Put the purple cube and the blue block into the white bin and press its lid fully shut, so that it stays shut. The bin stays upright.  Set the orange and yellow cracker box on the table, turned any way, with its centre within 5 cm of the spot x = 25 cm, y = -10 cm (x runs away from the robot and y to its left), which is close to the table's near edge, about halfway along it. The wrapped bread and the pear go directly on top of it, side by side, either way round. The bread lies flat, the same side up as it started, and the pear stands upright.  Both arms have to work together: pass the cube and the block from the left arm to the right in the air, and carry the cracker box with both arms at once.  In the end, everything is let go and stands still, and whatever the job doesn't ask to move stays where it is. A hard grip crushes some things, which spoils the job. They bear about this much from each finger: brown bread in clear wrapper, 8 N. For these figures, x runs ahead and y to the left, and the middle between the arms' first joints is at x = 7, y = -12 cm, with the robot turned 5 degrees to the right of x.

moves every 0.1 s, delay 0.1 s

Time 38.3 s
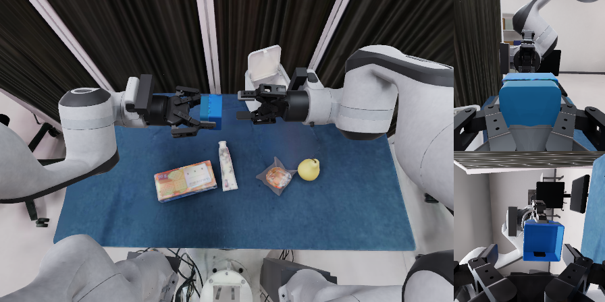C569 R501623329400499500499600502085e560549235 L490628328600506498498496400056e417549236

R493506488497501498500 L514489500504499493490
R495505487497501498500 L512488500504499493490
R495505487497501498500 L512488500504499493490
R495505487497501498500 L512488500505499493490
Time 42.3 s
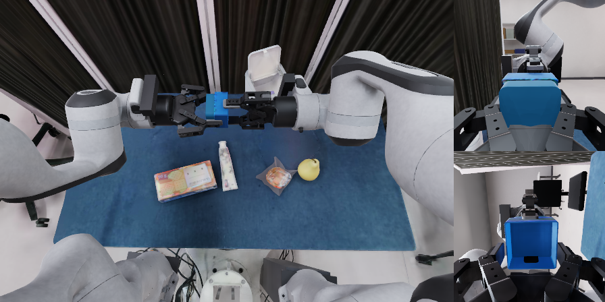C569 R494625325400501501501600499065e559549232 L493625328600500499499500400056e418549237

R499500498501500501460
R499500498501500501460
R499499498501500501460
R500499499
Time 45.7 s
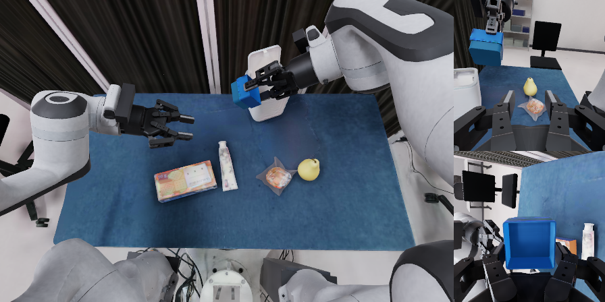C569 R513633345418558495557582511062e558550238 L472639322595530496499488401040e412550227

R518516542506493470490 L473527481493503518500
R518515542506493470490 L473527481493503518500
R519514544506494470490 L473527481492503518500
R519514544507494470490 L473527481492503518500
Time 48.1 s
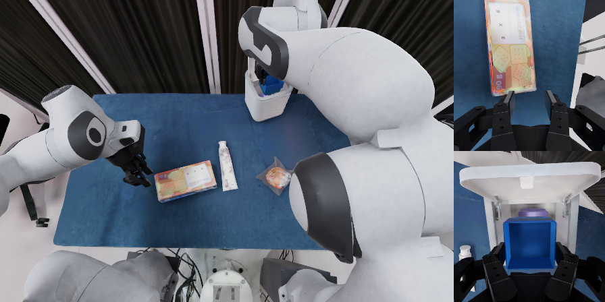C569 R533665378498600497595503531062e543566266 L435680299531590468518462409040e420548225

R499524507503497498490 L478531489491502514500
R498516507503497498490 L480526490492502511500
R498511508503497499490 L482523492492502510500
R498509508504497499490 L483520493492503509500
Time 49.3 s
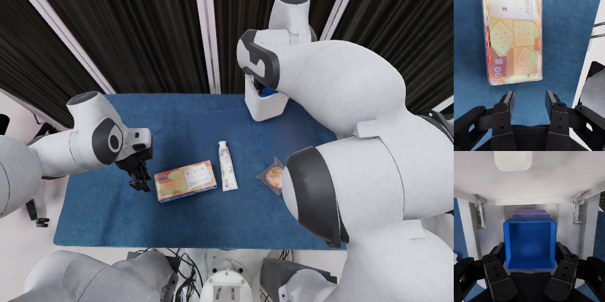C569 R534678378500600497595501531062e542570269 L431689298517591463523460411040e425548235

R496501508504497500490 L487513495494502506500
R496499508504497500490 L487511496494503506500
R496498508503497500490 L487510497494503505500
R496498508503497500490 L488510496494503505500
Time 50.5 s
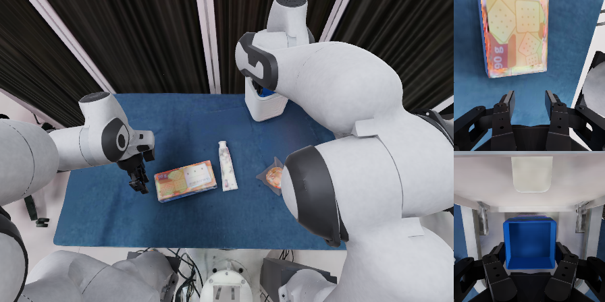C569 R533679380500600500594500534062e542570270 L428693297510590457523456413040e428548243

L501496499
L501497499
L502497499
L502497499
L502497499
L502497499
L502497499
L501498499
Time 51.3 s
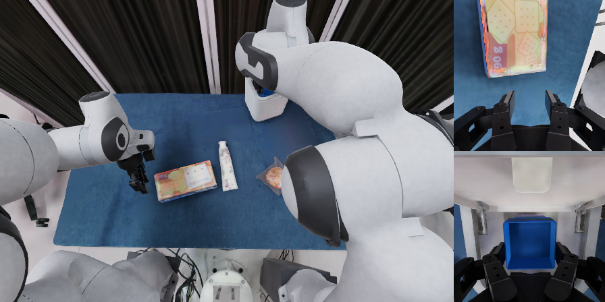C569 R533678380500600500594500534062e542570270 L428693297510590457523456413040e428548243

L501499498
L501500498
L500501497
L500501498
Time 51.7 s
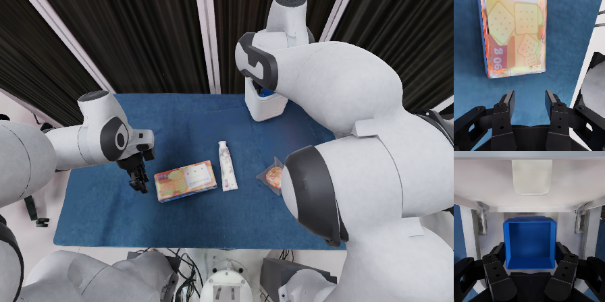C569 R533678380501600500594500534062e542570270 L428692297511590457523456413040e428548242

hold
hold
hold
hold
R500499499500500500514
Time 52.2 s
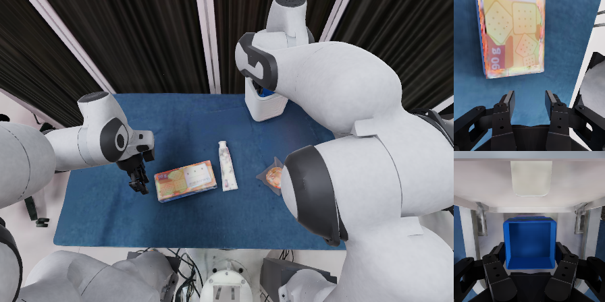C569 R533679380501600500594499534062e542570270 L428692296511590457523456413040e427548241

R500499499500500500508
R500499499500500500508
hold
hold
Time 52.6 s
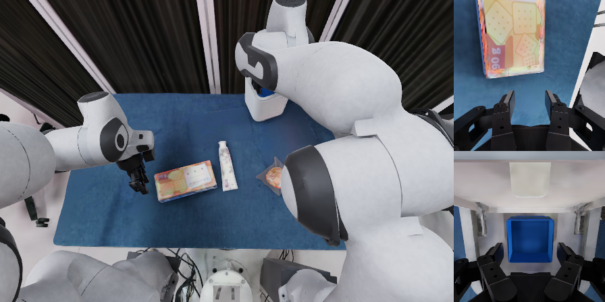C569 R533679380501600500594499534070e542570270 L428692296511590457523456413040e427548241

hold
hold
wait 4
R500490499500501501460
R500480499500501501460
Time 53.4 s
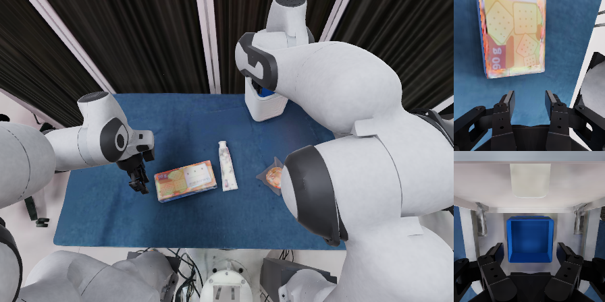C569 R533679381501600500594499534069e542570270 L428692296511590458523456413040e427548241

R500457498500501501460
R500437497500500500460
R500421497500500500461
R500414496500500501473
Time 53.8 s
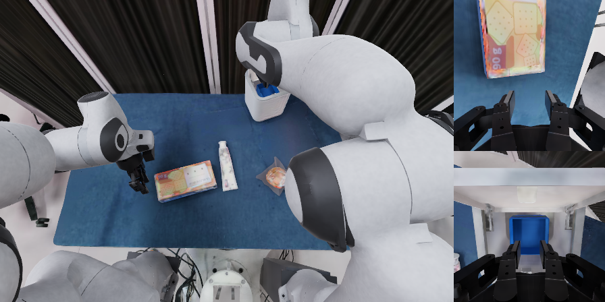C569 R533669381501600500594499534020e543568268 L428692296511590458523456413040e427548241

R498422501500501501487
R496433507
R491459522503501502500
R485479535506500502500
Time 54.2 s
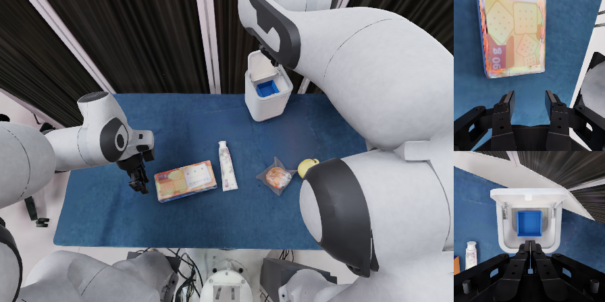C569 R533644382500600501594500534001e545563263 L428692296511590458524456413040e427548241

R484495539507500503499
R482506545507500503499
R480510551507500504499
R478509555508500505499
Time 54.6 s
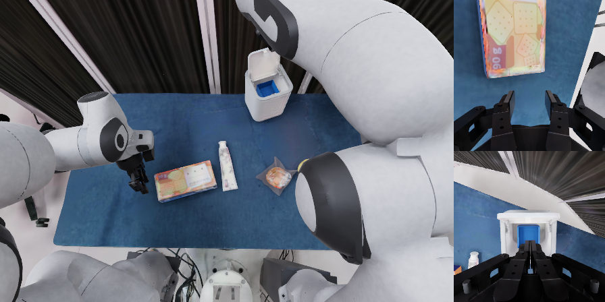C569 R530639391499600508594498534001e544566266 L428692296511590458524456413040e427548241

R480507545506500505499
R479511543507500506499
R478515543507500507499
R481527533506500507499
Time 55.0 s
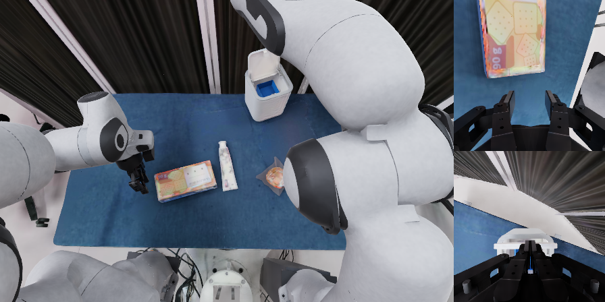C569 R527641402499599515594496534001e543574274 L428692296511590458524456413040e427548241

R485539523503501506499
R489535514502501505499
R494529498499501504499
R498522485498500504499
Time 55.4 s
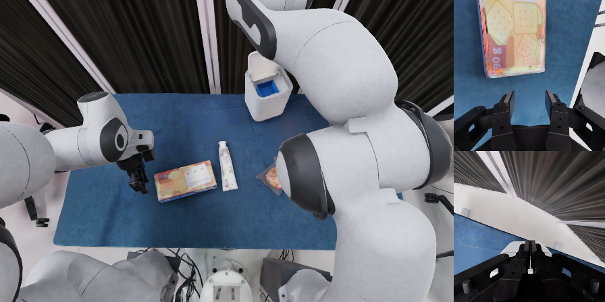C569 R525651408498598518594496534001e542579278 L428692296511590458524456413040e427548241

R504512469496500503499
R508504458494500502499
R511498448493500502499
R513495443493500501499
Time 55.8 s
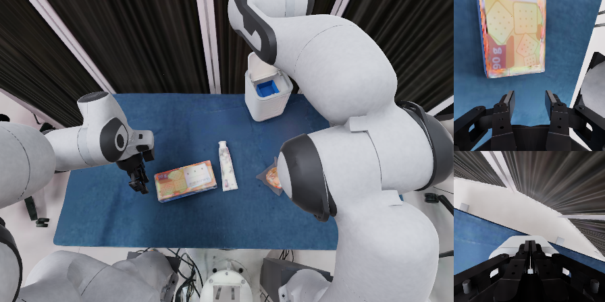C569 R527656404498599514594497533001e543577277 L428692296511590458524456413040e427548241

R514501440492499500499
R515508439491498499499
R514519443491498498499
R512527447491498498499
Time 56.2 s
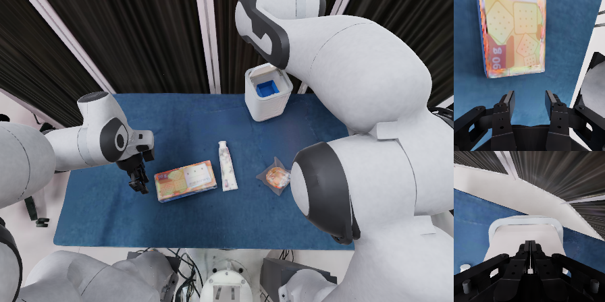C569 R531657391498600506595499532001e545569270 L428692296511590458524456413040e427548241

R508530457494498498499
R506531466497498499499
R503527476
R501523482
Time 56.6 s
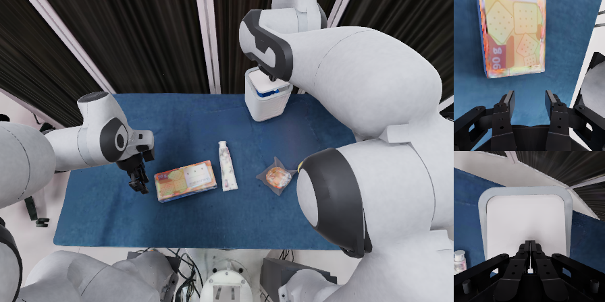C569 R534665381500600500595500532001e546566267 L428692296511590458524456413040e427548241

R500518485
R499514488
R499510489
R499509489
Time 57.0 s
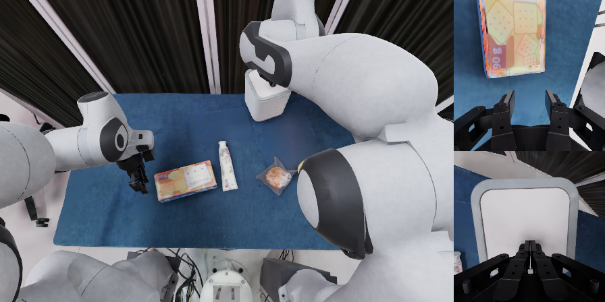C569 R535669379500600501595499532001e546566267 L428692296511590458524456413040e427548241

R499509489
R499509489
R499509489
R499509489
R499499489
R499489489
R497480484499496500540
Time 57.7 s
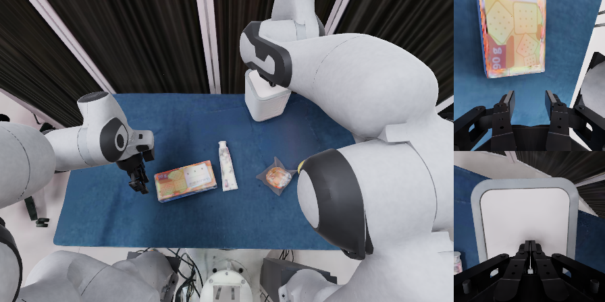C569 R535669379500600501595499532001e546566267 L428692296511590458524456413040e427548241

R496472480499495500540
R492478468498488501540
R489487458497481502535
R487500448496477503524
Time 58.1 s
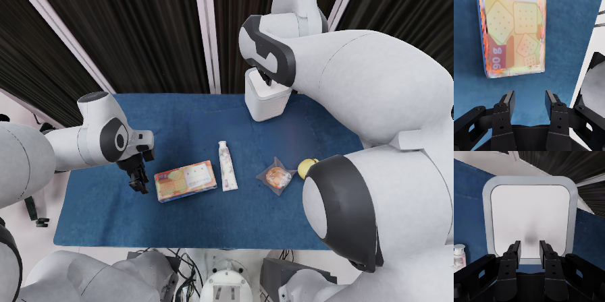C569 R533663376501600500593500537032e546563263 L428692296511590458524456413040e427548241

R487508442495475503513
R490509449496479502500
R488510451497480502500
R485510453498480503500
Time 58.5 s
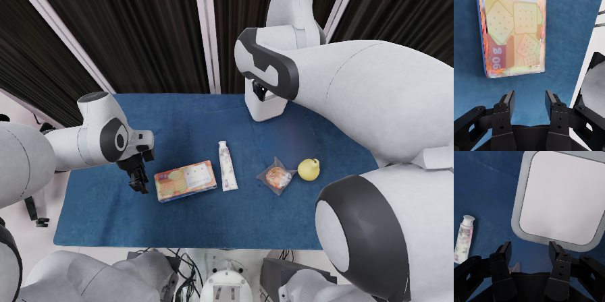C569 R529665363499600494583504555050e547559257 L428692296511590458524456413040e427548241

R484509456499481503500
R482509458499481503500
R481509460499480503500
R477509459499477503500
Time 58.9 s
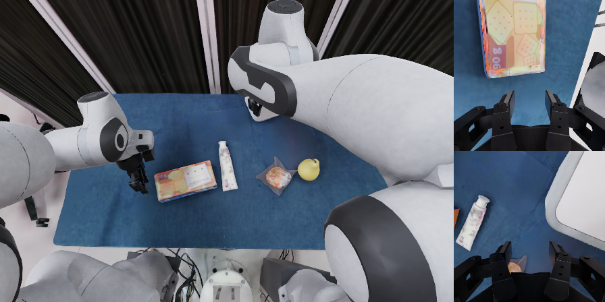C569 R524668352499600490572508569050e548556252 L428692296511590458524456413040e427548241

R474510458498474503500
R471511458498473503500
R470512458498473503500
R478509468499479503500
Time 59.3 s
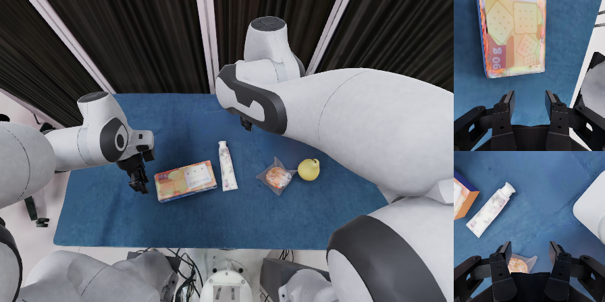C569 R515672342499599486553512584050e547555249 L428692296511590458524456413040e427548241

R478508469499479503500
R476508468498479503500
R479507472499481503500
R475508469498480503500
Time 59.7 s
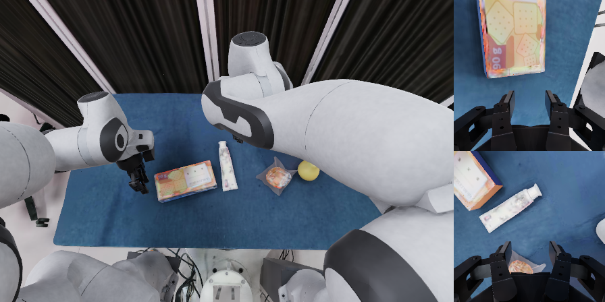C569 R507675334501599483535516592050e545554247 L428692296511590458524456413040e427548241

R473509467498478504500
R477508470498481503500
R475511469498479503500
R474512470498478504500
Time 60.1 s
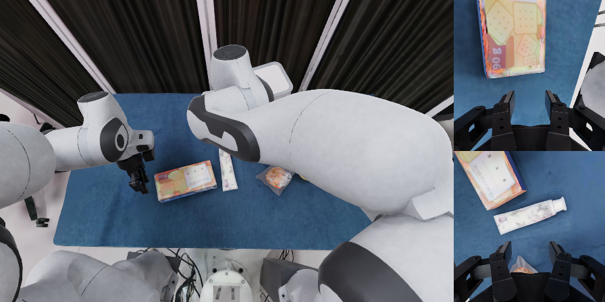C569 R499678326502598480517519597050e543554246 L428692296511590458523456413040e427548241

R481510477498482503500
R484512481498483503500
R486515484498483503500
R488519486498483503500
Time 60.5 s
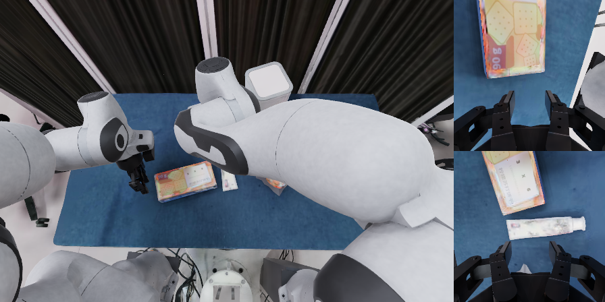C569 R492680319504598478499522598050e542554246 L428692296511590458523456413040e427548241

R489522487498485503500
R490523490498488502500
R493519493499491502500
R495517496499492502500
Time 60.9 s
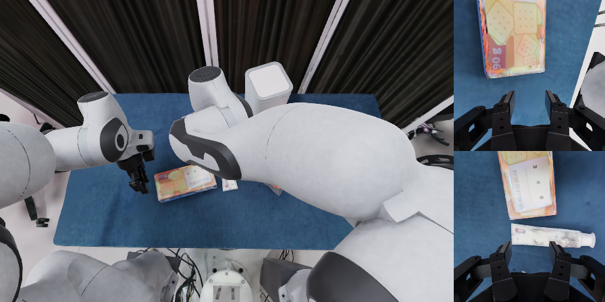C569 R489684315505597477487524596050e540555247 L428692296511590458523456413040e427548241

R497515498500493502500
R497515498500493501500
R497515498500493501500
R497516498499493501500
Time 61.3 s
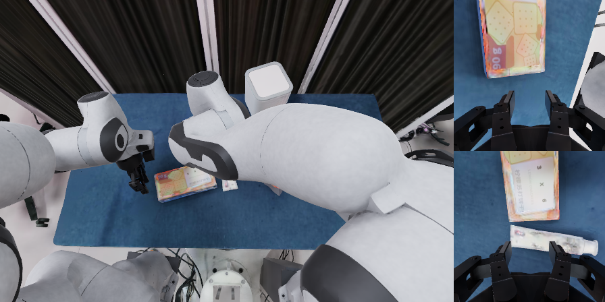C569 R489687314506597476482524595050e539556249 L428692296511590458523456413040e427548241

R497516498499493502500
R498513500500494502500
R498510500500496502500
R498507500500497501500
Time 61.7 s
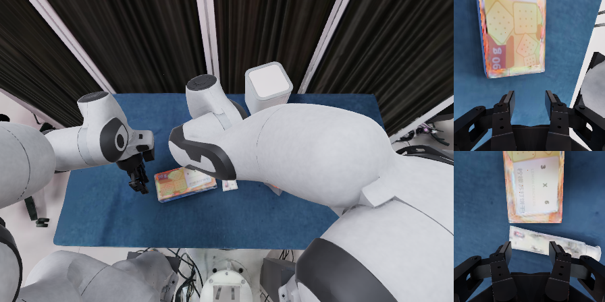C569 R488689314507597476478525594050e538557250 L428692296511590458523456413040e427548241

R499506500
R499506500
R498506500
R498505500
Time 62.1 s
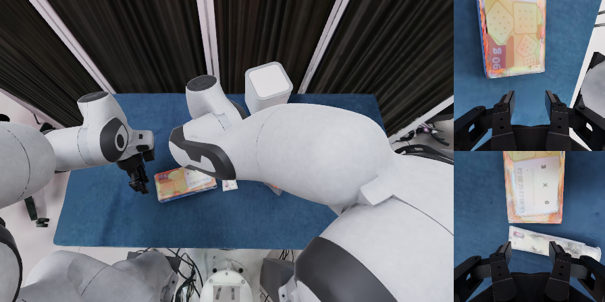C569 R488690314507597476477525594050e538557250 L428692296511590458523456413040e427548241

R499504500
R500503500
hold
hold
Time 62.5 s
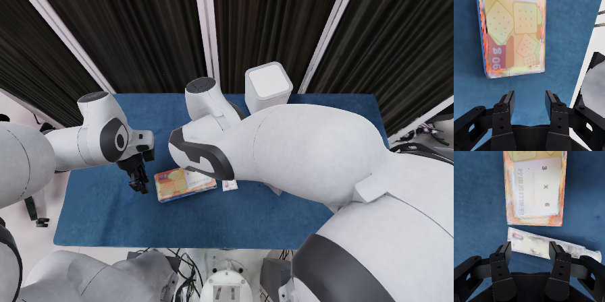C569 R488691314507597476475525594050e538558251 L428692296511590458523456413040e427548241

hold
hold
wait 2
R498504499 L500505500
R497509498 L500510500
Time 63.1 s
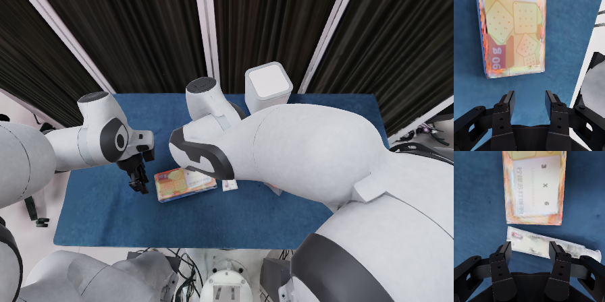C569 R488691314507597476475525594050e537558251 L428692296511590458523456413040e428548242

R497517498 L501518500
R497524498 L502524499
R498527498 L503526499
R499527498 L504525500
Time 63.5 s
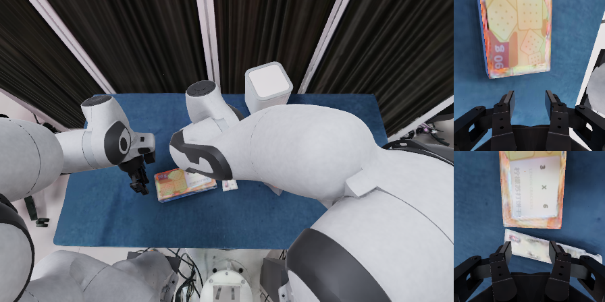C569 R487695314506597477474524594050e537559253 L427697296509590458523457412040e429549245

R500520499 L505518501499498498500
R500516499 L505515502500498498500
R499512500 L506511503500497498500
R499510501 L507510504500497498500
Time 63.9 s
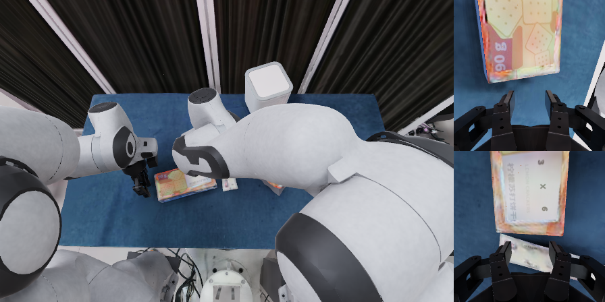C569 R487701313506597476475525593050e535562256 L427703296508590457522457413040e432550252

R498510501 L508509504500498498500
R498511500 L508509504500498498500
R498509500 L508508505
R498508500 L509507505500498498500
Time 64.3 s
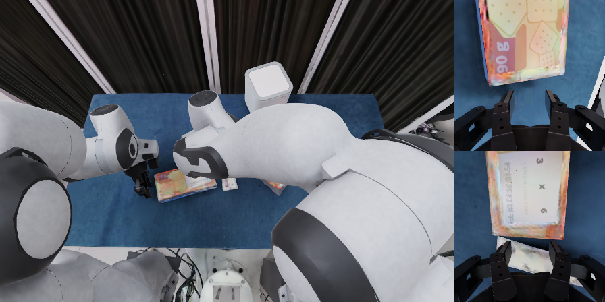C569 R487704313506597476475525593050e534563257 L427705295509590458523457413040e433551255

R498507501 L509506505
R498505502 L509504506
R499504502 L509503506
R499503502 L509502506
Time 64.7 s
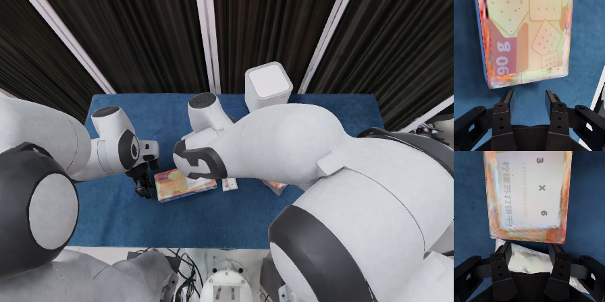C569 R486705313506597476474525593050e534563258 L427707295509590457523457413040e434552257

R499502502 L508501506500498498500
R499502502 L508501506500498498500
R499502502 L508500506500498498500
R499502502 L507500505
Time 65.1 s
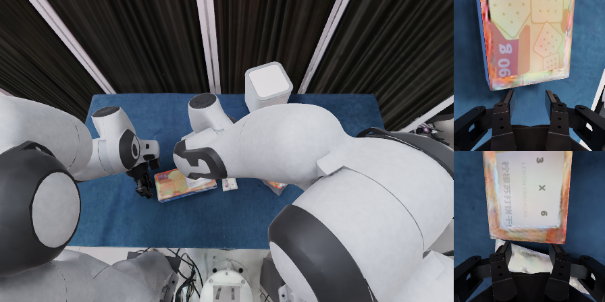C569 R486706313506597476474525593050e534563258 L428707296510590458523457413040e434552257

R499501502 L504500502
R499501502
R498500501
hold
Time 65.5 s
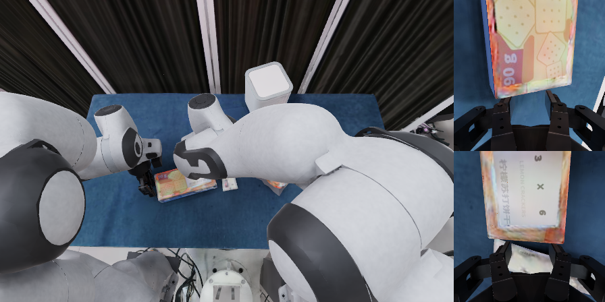C569 R486706313507597476475525594050e533564259 L429708297510590458523457413040e435552258

L499498499
hold
hold
hold
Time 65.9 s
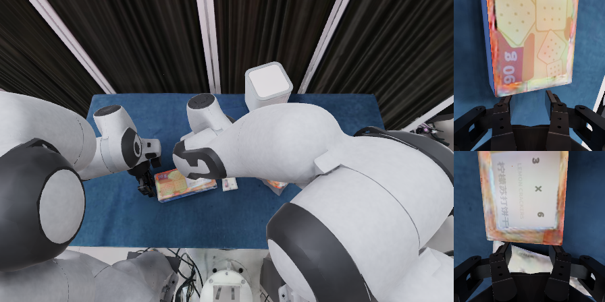C569 R486706313507597476475525594050e533564259 L429708297511590458523456413040e435552258

hold
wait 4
R497499499 L506499502
R493499498 L512499503
R489499496 L514499504
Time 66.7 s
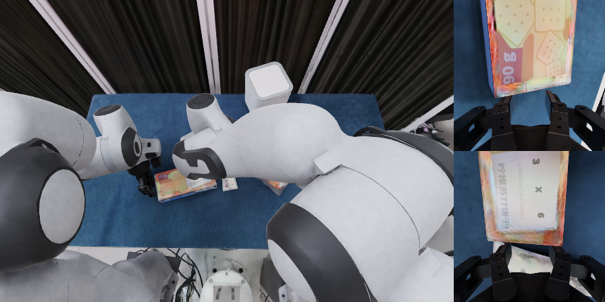C569 R485706313506597476475525594050e533564259 L429707297511590457523456413040e435552258

R486500496 L515499504
R486500496 L511500503
R484500497 L510500502
R485500497 L509500502
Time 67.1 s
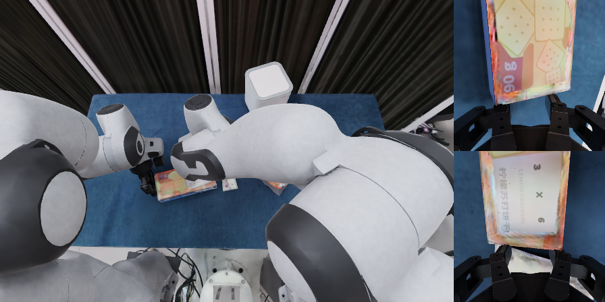C569 R485706312507597476475525594050e533564259 L431707297511590458522456413040e435552258

R485500497 L509500502
R486500497 L509500502
R486500497 L509500502
R486490496500502501500 L509490502500500501500
R486480495500503501500 L509480503500501501500
R488462488500505502500 L509462501500504501500
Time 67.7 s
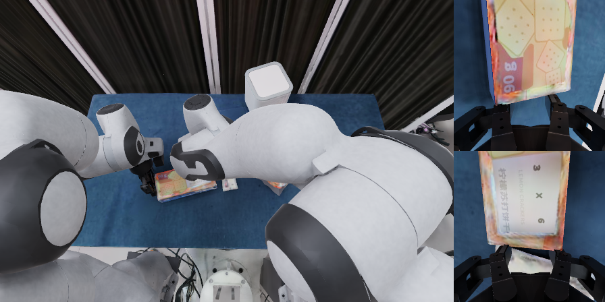C569 R484706312508597476476525594050e533564259 L431707297511590458522456413040e435552258

R489445481501508502500 L509445498501507501500
R492444468501508503500 L512445486502508500500
R495450456502509504500 L516452474503507500500
R495463453501508505500 L517466469504505499500
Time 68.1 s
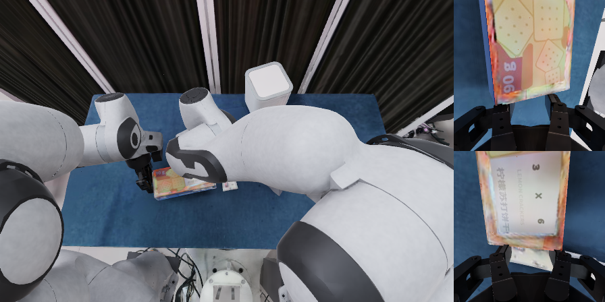C569 R485698311510596475481527594050e535561254 L431698298508589454518454413040e432550251

R500477451501507505500 L522481464503504500500
R504486453501507506500 L526490464503504500500
R507492454501507506500 L529495465503505501500
R509494455501507506500 L531497466503506502500
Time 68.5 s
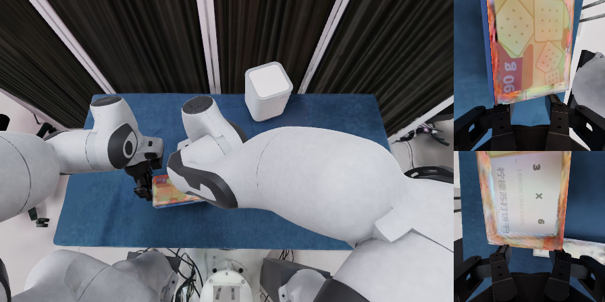C569 R489691298509596475487526595050e540554242 L435691290508589454513454412040e427548236

R515493458502507506500 L537497469504506502500
R520492460502508506500 L542497472504507502500
R525491462503508506500 L547497475505507501500
R517490472503507506500 L540497481505505500500
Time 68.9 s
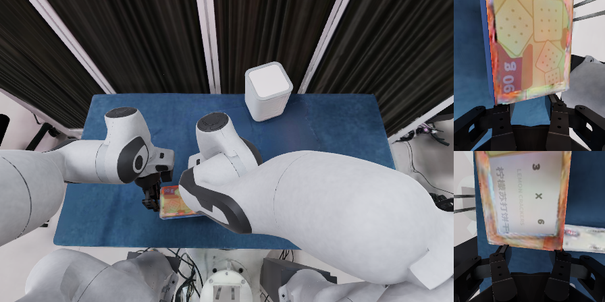C569 R497692287508596473492528596050e544551235 L442691282503588453508453412040e426547231

R519491474503506506500 L543500483504504499500
R521493476503506507500 L545503483504503499500
R525496475503507507500 L549505483504504499500
R523502477503506507500 L546511484504504499500
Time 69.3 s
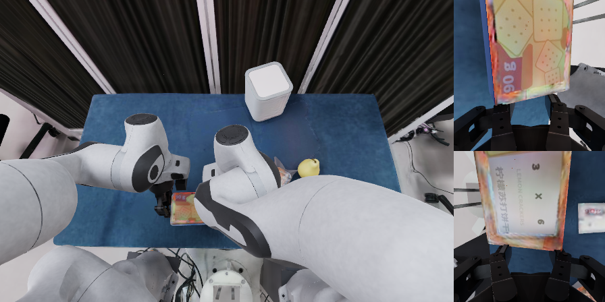C569 R506692280507596472498528596050e548548226 L451691277500588453503453412040e427547229

R519507480504505507500 L542516485504503499500
R509511486504503507500 L533522488504501499500
R502514491504502507500 L526527490
R496516496503501507500 L519530494
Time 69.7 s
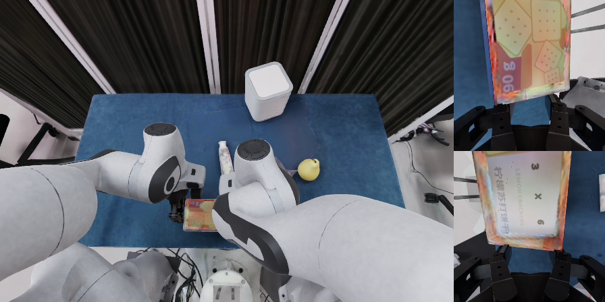C569 R516696274506596473502527596050e550548222 L460694273500589455499455411040e429547231

R492517499502501507500 L515530496
R490515501501501506500 L512524498
R488515502501501506500 L511522499
R487514503501501505500 L510518500
